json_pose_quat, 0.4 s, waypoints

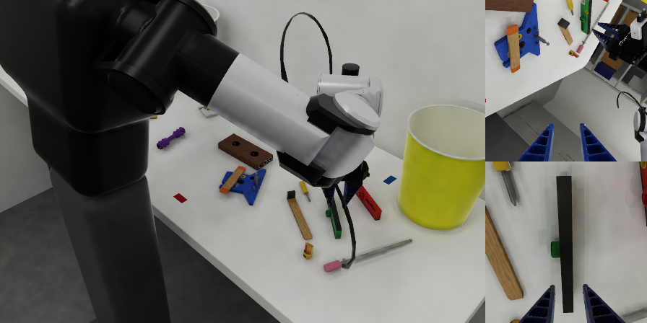R 350 -316 60, 1 0 -100, 72 -69 1, 27. L 321 69 199, -14 -86 -49, 41 -50 77, 27. Camera -364 -746 822, 54 56 -62, 72 -70 -1
{"right": {"position": [0.350, -0.316, 0.060], "rotation": [0.002, 0.919, 0.394, 0.003], "gripper": 0.027}, "left": {"position": [0.321, 0.069, 0.199], "rotation": [0.480, 0.849, 0.147, -0.164], "gripper": 0.027}}

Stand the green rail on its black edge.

{"right": {"position": [0.348, -0.318, 0.018], "rotation": [0.001, 0.920, 0.393, 0.000], "gripper": 0.026}, "left": {"rotation": [0.480, 0.849, 0.146, -0.165], "gripper": 0.026}}
